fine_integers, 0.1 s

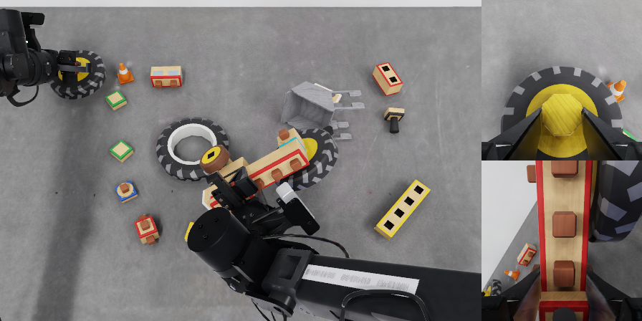R 312 -11 130, 93 -1 -37, -31 -57 -76, 31. L 590 344 82, 70 -17 -69, -16 -98 8, 34. Camera -3 2 716, 51 0 -86, 1 -100 1
31216,-1136,12975,-19821,10489,-13518,3131,58973,34409,8193,27672,-1703,11671,3393

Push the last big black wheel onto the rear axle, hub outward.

31198,-1132,12983,-19808,10513,-13530,0,57237,30882,11843,26115,-3188,11988,0
